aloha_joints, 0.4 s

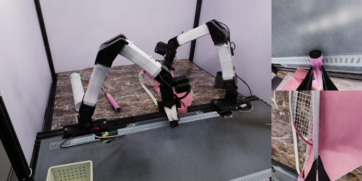R joints 45 112 83 -48 -8 34, 293 -103 67, 6 26 -96, 16 -96 -25, 1. L joints -102 113 76 -40 -7 92, -64 -4 35, 6 -24 -97, 24 95 -22, 22. Camera -764 375 618, 84 -24 -49, -28 -96 0
[-1.780, 1.970, 1.319, -0.699, -0.119, 1.611, 0.23, 0.785, 1.953, 1.444, -0.834, -0.141, 0.593, 0.01]

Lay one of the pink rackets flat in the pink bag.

[-1.616, 1.980, 1.348, -0.702, -0.109, 1.836, 0.00, 0.790, 1.953, 1.440, -0.846, -0.146, 0.583, 0.00]
